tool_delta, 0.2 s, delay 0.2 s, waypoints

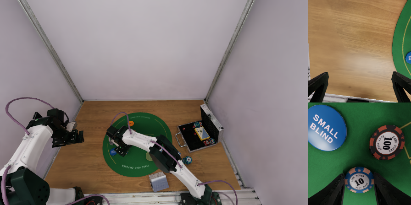R -183 799 327, -12 99 6, 50 1 86, 39. L -444 659 317, -3 99 16, 98 0 20, 88. Camera 817, 1 72 69, 100 -1 0

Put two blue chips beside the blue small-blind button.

R500502501499501501497 L499500500500500500501
